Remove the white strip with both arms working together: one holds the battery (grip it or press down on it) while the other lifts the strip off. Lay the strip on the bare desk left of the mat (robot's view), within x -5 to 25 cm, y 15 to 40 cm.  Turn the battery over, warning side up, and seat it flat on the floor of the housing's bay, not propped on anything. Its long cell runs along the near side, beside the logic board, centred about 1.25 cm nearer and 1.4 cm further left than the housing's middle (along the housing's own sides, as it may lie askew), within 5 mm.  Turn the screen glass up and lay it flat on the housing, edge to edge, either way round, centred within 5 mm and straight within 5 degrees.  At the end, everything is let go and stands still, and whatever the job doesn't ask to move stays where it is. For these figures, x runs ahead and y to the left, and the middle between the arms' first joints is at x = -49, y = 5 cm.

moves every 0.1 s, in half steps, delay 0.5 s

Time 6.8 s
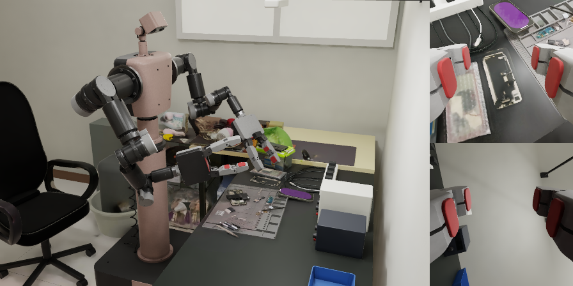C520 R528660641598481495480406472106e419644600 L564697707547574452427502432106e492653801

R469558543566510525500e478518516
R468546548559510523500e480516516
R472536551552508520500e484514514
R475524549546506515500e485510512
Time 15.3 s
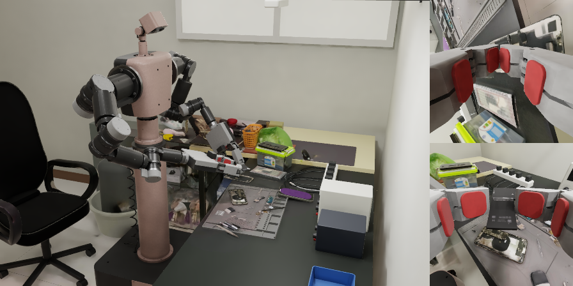C520 R526681665583533545547503412003e407624575 L531711717546573449452569555020e452666811

R502498499499498496500 L494466477483514489515
L495458470477516485517e519488582
L492468465477510483515
L489478459476502487517
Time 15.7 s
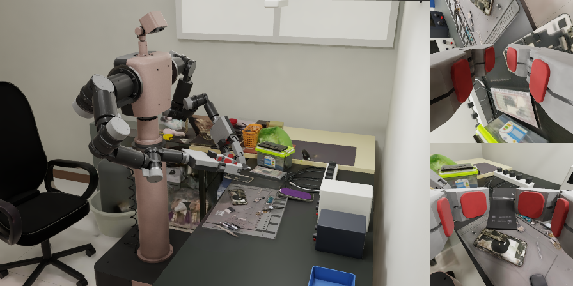C520 R526680666583532546548502412003e407623575 L532702715542564436466577555038e455666821

L486482456477502489513
L489482459478500487515
L490484461479500489512
L491486463480500490513e470498483
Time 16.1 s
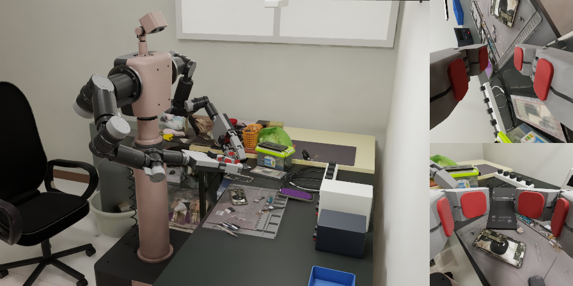C520 R527680665583531546549501413003e407623575 L531693708542548423480588543062e453664831

L493486464481500490510
L493490464483500489512
L495486462481498490511
L496484459480498490514
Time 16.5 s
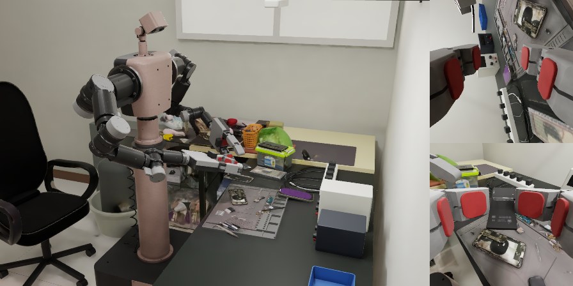C520 R527680665583531546549501413003e407623575 L528687698545529415490596527082e443663831

L502490453483500493509
L511492449487500494509
L512492455492500495500
L514496467
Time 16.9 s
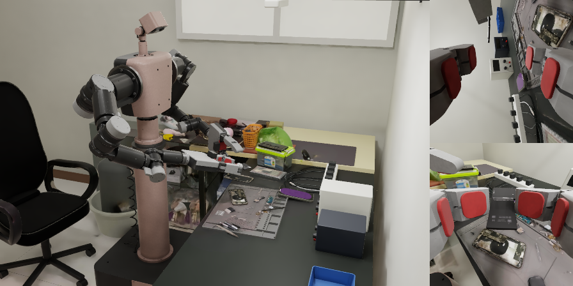C520 R527680665583531546549501413003e407623575 L526683690546512412498599512098e438663824

L509496484
L503498497500500500505
hold
hold
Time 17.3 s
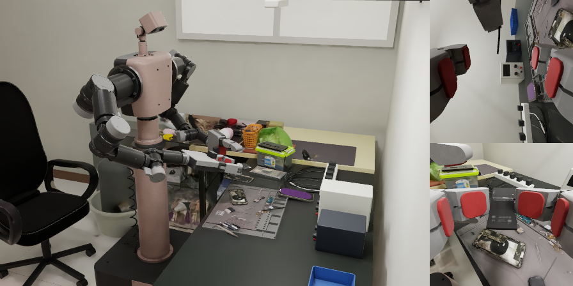C520 R527680665583531546549501413003e407623575 L527682680547500412503600502105e438663814

hold
hold
L511498483501500496490
L522496467504498492490
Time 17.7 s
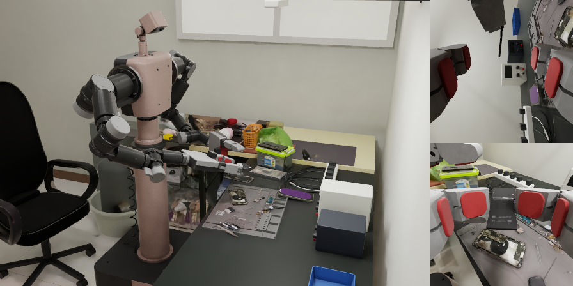C520 R527680665583531546549501413003e407623575 L528681678547500412503600501106e440663809

L525494463504498492492
L525492463504500492494
L525496463505500490496
L525492463505500490493
L521498465503500497482
L520496467500500500480
L515498476500500500482
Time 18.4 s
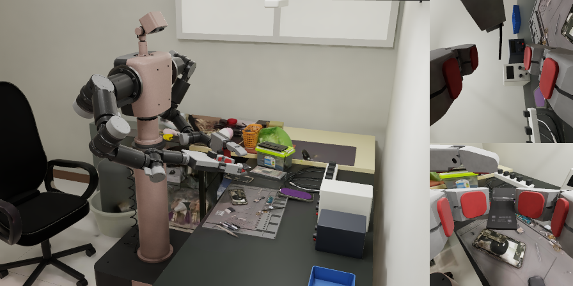C520 R527680665583531546549501413003e407623575 L533681670547500412508600504087e443663803

L510498486499500498483
L504500492500500500487
L503500497500500500487
L501500497
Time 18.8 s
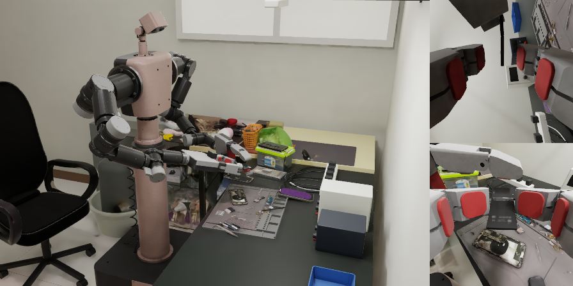C520 R527680665583531546549501413003e407623575 L538680663547500412512599507053e448662796

L501500497500500500494
L502500499500500500494
L501500502500500500505
hold
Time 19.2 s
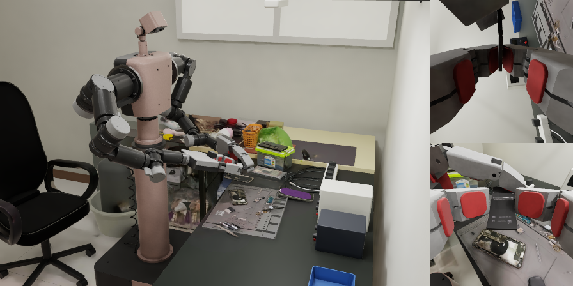C520 R527680665583531546549501413004e407623575 L539680661547500412513599507020e450661793

L502500499
L504500501
L505500502e509506514
L508498505e512506515
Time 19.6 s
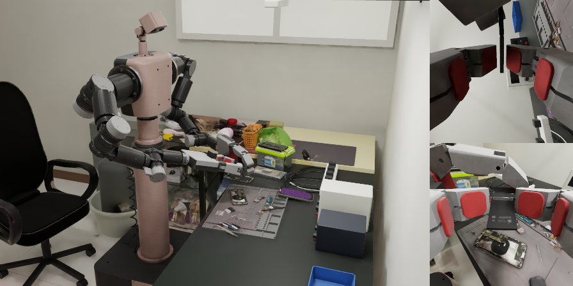C520 R527680666583531547549500413004e407623575 L539680660547500412513599506013e451661793

L509496507
L516498509
L519498510
L521496511
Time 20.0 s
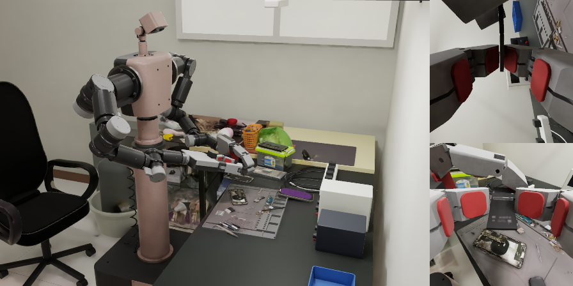C520 R527680666583530547549500413004e407623575 L540680661547499412513599506012e451661794

L524496513
L524496513
L523498511
L513498506
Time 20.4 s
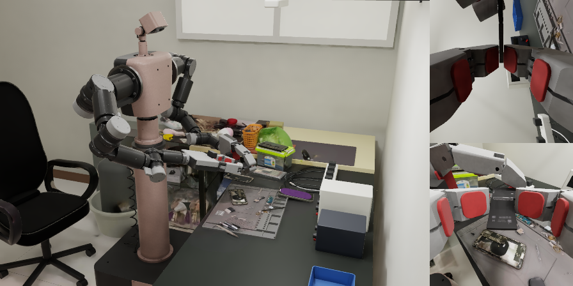C520 R527679666583530546549500413004e407623575 L543679662547499412513599506012e454662796

hold
hold
hold
hold
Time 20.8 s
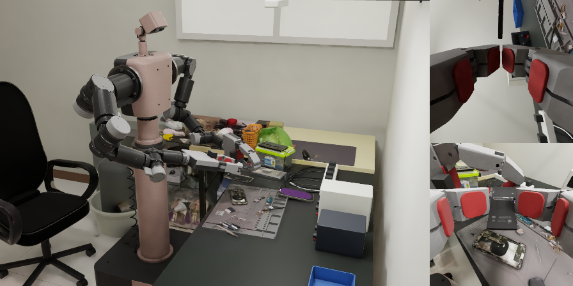C520 R527679666583530546549500413004e407623575 L548678665547499412513599506012e458662798

L504498516
L506496530
L513494548503498501500
L514496563
L516502562508498505500
L518518555515496512500
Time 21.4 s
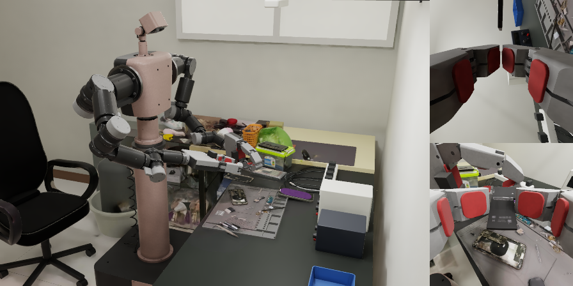C520 R527679666583530546549500413004e407623575 L549677666547499412513599506012e459663801

L520522548516494515500
L520530544519494517500
L517530536521494516500
L519532534523492517500
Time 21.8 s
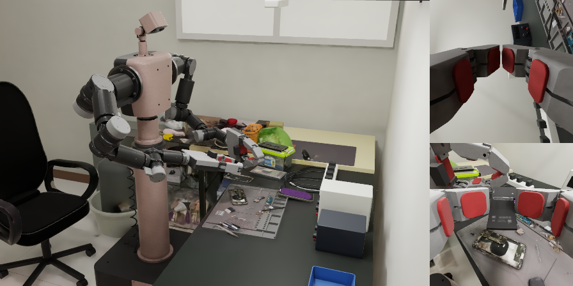C520 R527679666583530546549500413004e407623575 L552678678548504413510599510012e459665809

L520530531521494518500
L520532531521494518500
L522536532524492519500
L522534532525492521500
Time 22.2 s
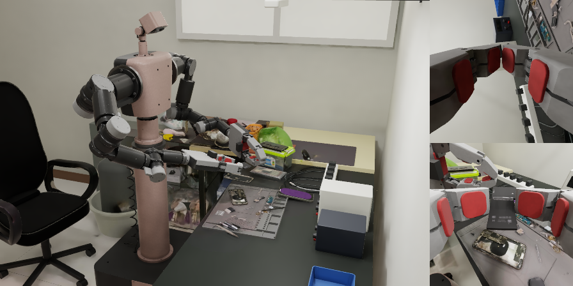C520 R527679666583530546549500413004e407623575 L556686688551523417496597525012e462665816

L526536535527492522500e576476475
L529540538528490524500e582466468
L527542535524492519500
L523542528521494516500
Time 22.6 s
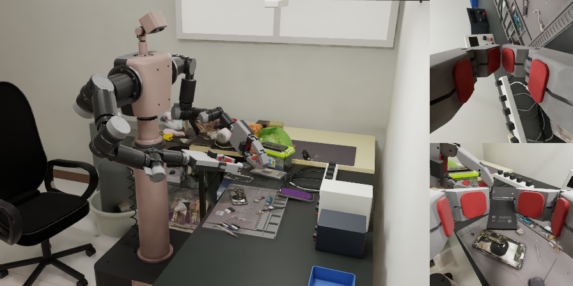C520 R527679666583530546549500413004e407623575 L560695696550546426480589542012e471663814

L512540517513496512500
L509536507506498506500
L504530505
L501526502
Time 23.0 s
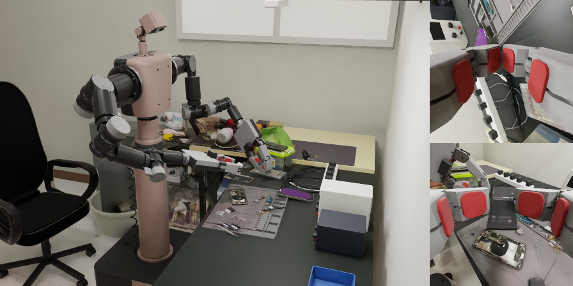C520 R527679666583530546549500413004e407623575 L565705704544567441463574556012e484658809

L500518500
L499512503
L500498500500500500517
L500488500500500500517
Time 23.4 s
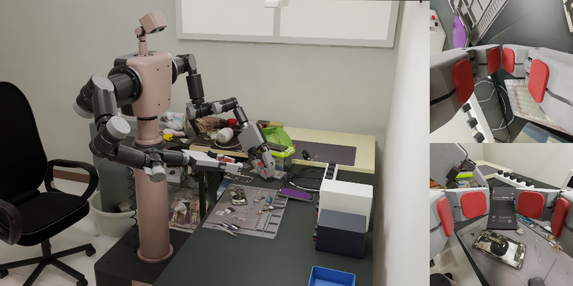C520 R527679666583530546549500413004e407623575 L567713706541574447457567560012e489655806

L500480500500500500522
L500476500500500500518
L499472503499500498531
L496470506499500498525
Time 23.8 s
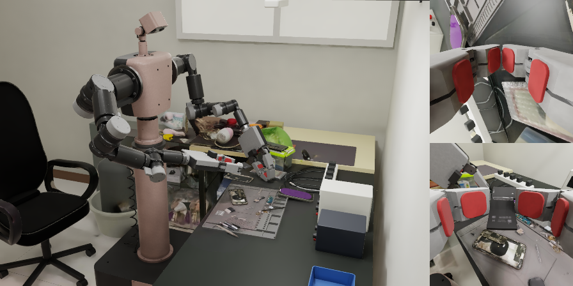C520 R527679666583530546549500413004e407623575 L567715706541574447457567560023e489655806

L484458521500500500540
L474448533500500500537
L485468518500500500513
L497494503
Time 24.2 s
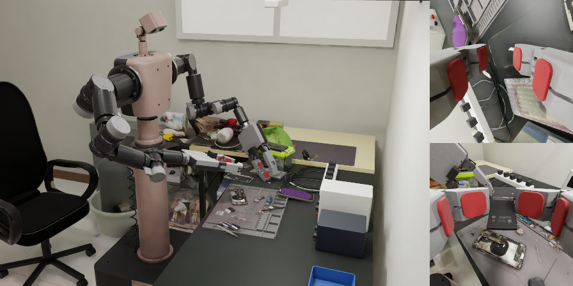C520 R527679666583530546549500413004e407623575 L567710706541574447457567560066e489655806

hold
hold
hold
L485492493494502494500
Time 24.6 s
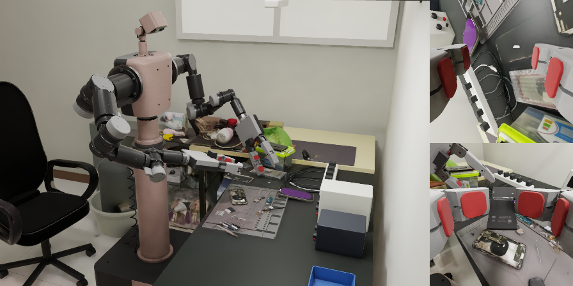C520 R527679666583530546549500413004e407623575 L564701711541574447457567560106e489655807

L470484483487504488500
L446482475479508484500
L433474467473510478500
L432482469475508479500
L437486474479508482500
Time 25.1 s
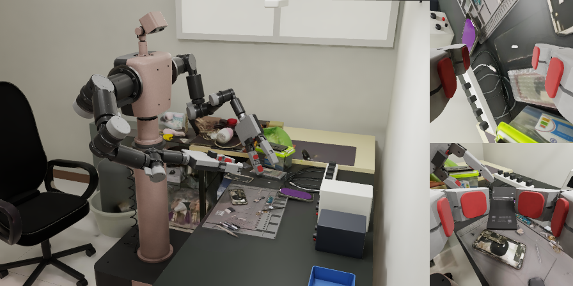C520 R527679666583530546549500413004e407623575 L563699710543571445459570559106e485657809

L444484475479508484500
L449486478481506483500
L452488479482506485500
L453488481483506487500
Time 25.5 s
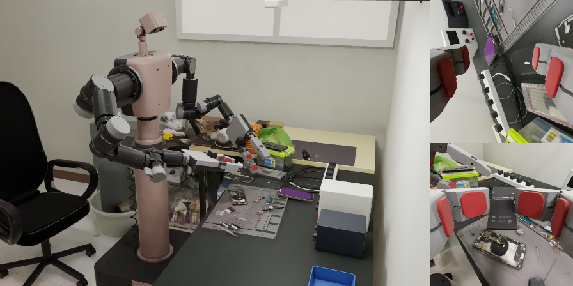C520 R527679666583530546549500413004e407623575 L551694703549553431474585546106e468664818

L458486479484504485500
L458486479484504485500
L459486481483506487500e452488490
L461486480483506487500
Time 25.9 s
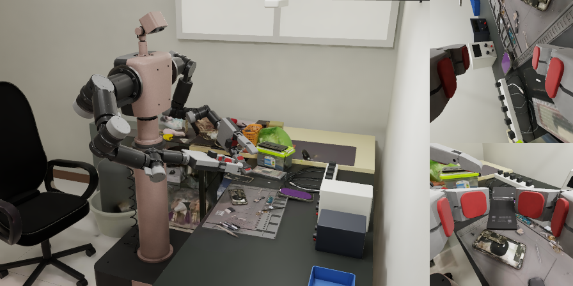C520 R527679666583530546549500413004e407623575 L540689697550534421488594533106e450665824

L466486472483504487500
L469486462484504486500
L486490454488504490500
L503492450491502493500
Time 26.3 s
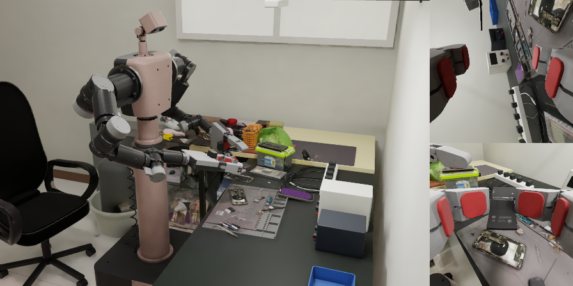C520 R527679666583530546549500413004e407623575 L531684693550517415501598520106e437663822

L510494458
L512498468
L509498484
L503500497
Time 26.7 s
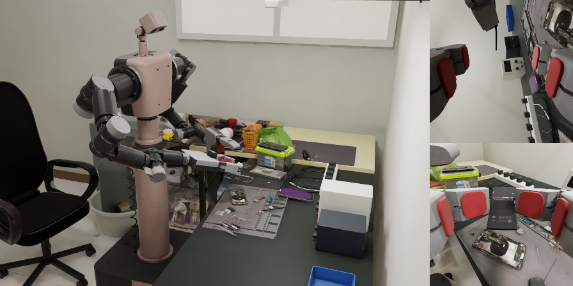C520 R527679666583530546549500413004e407623575 L524682685548503412511599509106e433662816

hold
hold
hold
hold
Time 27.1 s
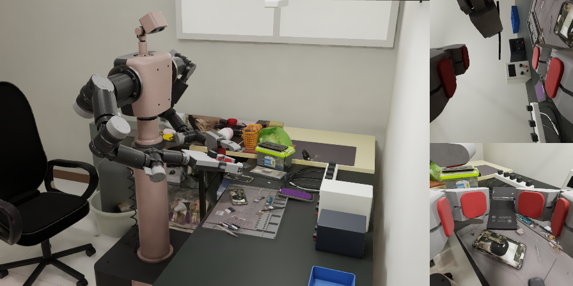C520 R527679666583530546549500413004e407623575 L526680678548499412513599506106e435662810

L502498489498500505485
L504496475493500511485
L505496473492500513486
L507496472492500513489
L511496471496500506483
L516498469498500501484
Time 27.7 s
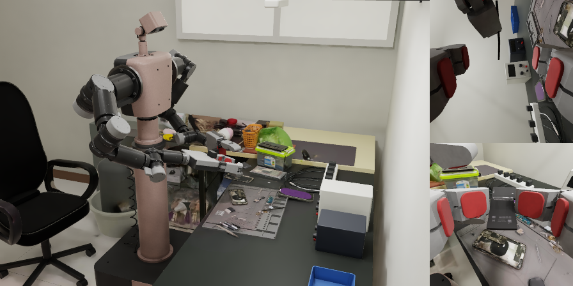C520 R527679666583530546549500413004e407623575 L527681677548500412511599506091e436662808

L515498476500500500480
L509498484500500500482
L505498492500500500485
L503500497500500500487
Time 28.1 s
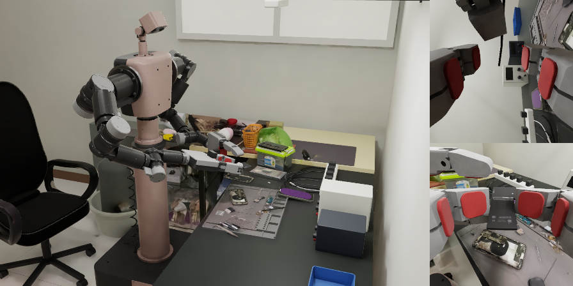C520 R527679666583530546549500413004e407623575 L528680671548499412503600501057e438662803

L501498497500500500495
L500500500500500500495
hold
hold
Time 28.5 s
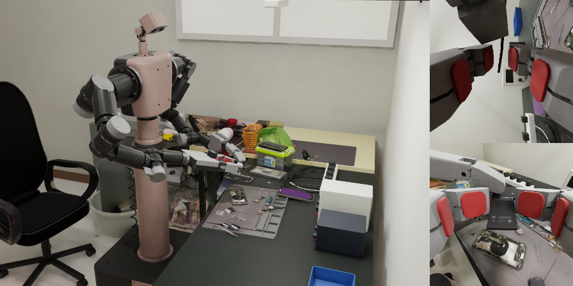C520 R527679666583530547549500413004e407623575 L530680667548500412503600501015e441662800

hold
hold
hold
hold
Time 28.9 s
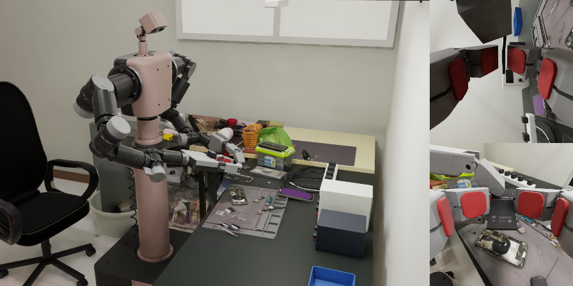C520 R527680666583530547549501413004e407623575 L530680667548500412503600501007e441662799

R494498496500500500540
R487496492500500500540
R476492487500500500540
R469488486500500500536
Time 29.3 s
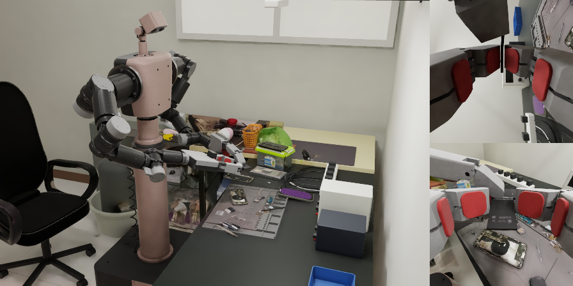C520 R527680666583530547549501413004e407622575 L531680667548500412503600501010e441662799

R458484477500500500540
R446482468500500500535
R447482466500500500517
R453482470
R476494485503510497500 L500502500490500520500
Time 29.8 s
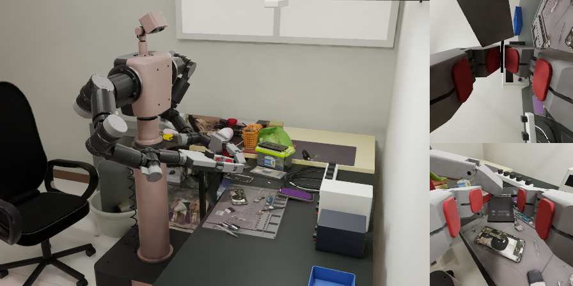C520 R522678663583530546548501413071e403619572 L531680667548500412503600501010e441662799

R497506499510520492500 L500500500478500540500
R499518509518526491500 L499498498465500562500
R496522512520528491500 L499500498455500582500
R497526516524532491500 L500498500453500587500
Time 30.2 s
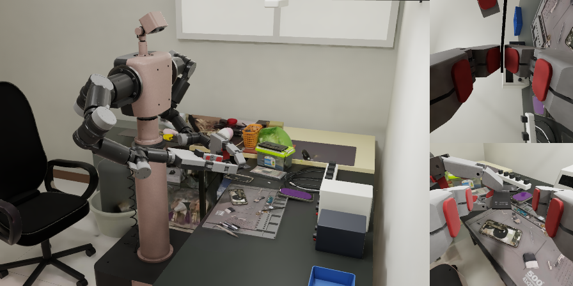C520 R511674657583530547549501413104e396615570 L531680667548500412503600501010e441662800

R500524517526536489500 L500500500453500587500e518508519
R502522518532536488500 L500500500452500585500
R504522516536534489500 L497498499451502588500
R505516513543528491500 L500498500453500587500
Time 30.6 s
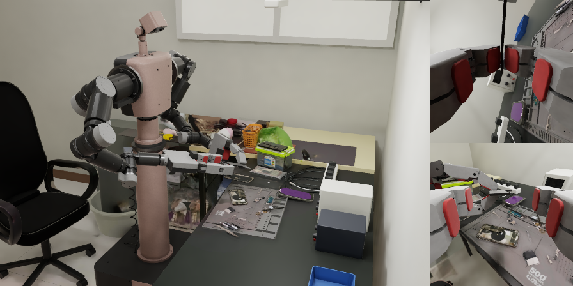C520 R511675657593519533532507406106e392629577 L531680667548499412457587476010e443663801

R507508514549522493500 L500498500454500585500
R507508508552514496500 L500496500451500588500
R509506507556508497500 L500498500451500588500
R510506503557504499500 L502494499451500588500
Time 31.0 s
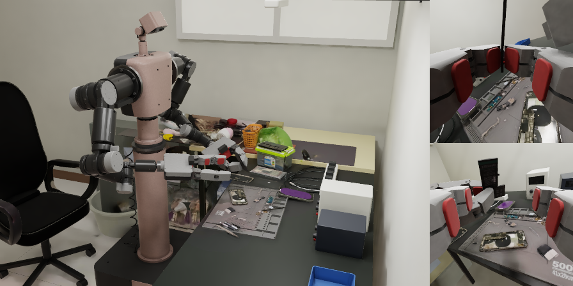C520 R513679658600504508507529404106e391650596 L531681667548500412416527454010e446664804

R510504503559500498500 L502496499453500587500
R511500500563500497500 L500498500453500587500
R511498500563500497500 L500500500452500585500
R511498500563500497500 L500500500462500567500
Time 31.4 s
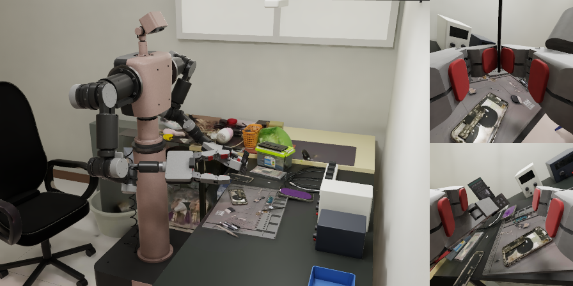C520 R515680659600499496497566425106e392658610 L530682667548501412423451458010e448665806

R513500500561500499500 L497502499475500547500e495500498
R509500501548500498500 L500500500487500524500e484498491
R506498500535500498500
R503500501517500500500
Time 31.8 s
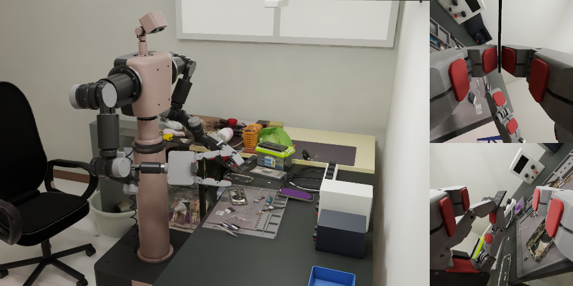C520 R517681659600500496499593464106e394658612 L531680667548500412477403488010e451665808

hold
hold
hold
R519498500497502499485
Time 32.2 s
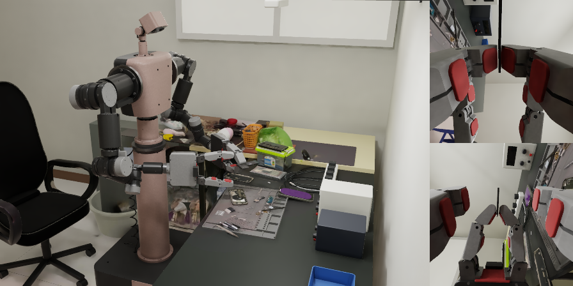C520 R519681659600500496500600502106e395658612 L531680667548499412497400499010e453665809

R538496499497504499485
R541494502497504499485
R541494502497504497484
R540496500499502498479
R537496497500502500482
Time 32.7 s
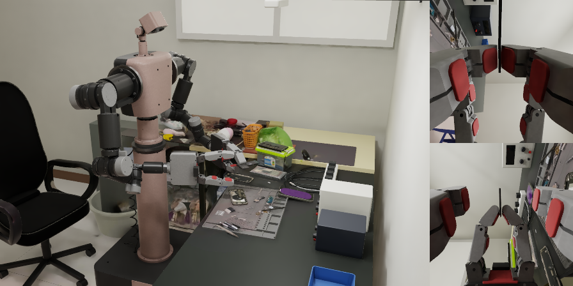C520 R520682660600500496500600503090e397658614 L531680667548499412497400499010e453665809

R526496497500502500477
R517498500500500500481
R509500501500500500482
R504500499500500500480
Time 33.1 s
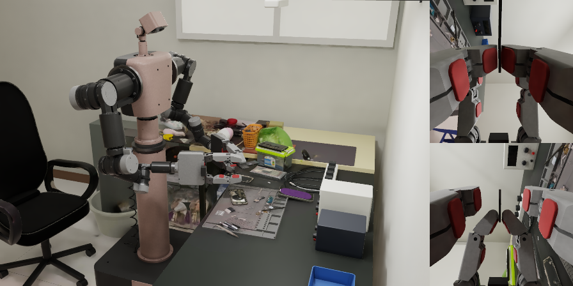C520 R529681660600499493501600501058e401658618 L531680667548499412497400499010e453665809

R502500499500500500490
R502500499500500500492
hold
hold
